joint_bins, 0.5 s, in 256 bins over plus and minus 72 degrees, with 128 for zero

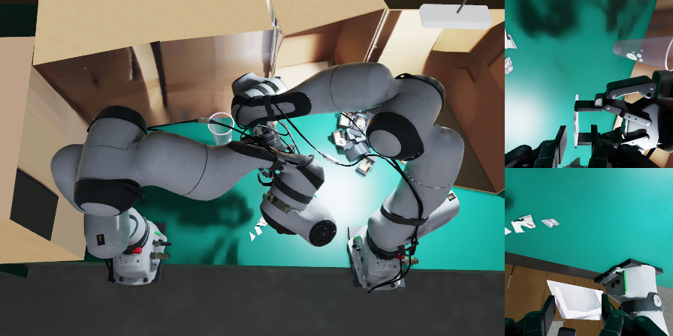R joints 25 18 28 -117 9 86 20, 173 -84 172, -64 -41 -65, 53 -85 2, 54. L joints -78 7 -15 -124 44 111 125, 136 -86 211, 64 15 -75, 65 42 64, 30. Camera -300 29 1284, 42 -1 -91, 2 -100 1

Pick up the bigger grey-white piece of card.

128 128 128 128 128 128 128 41 130 130 129 126 131 132 127 86
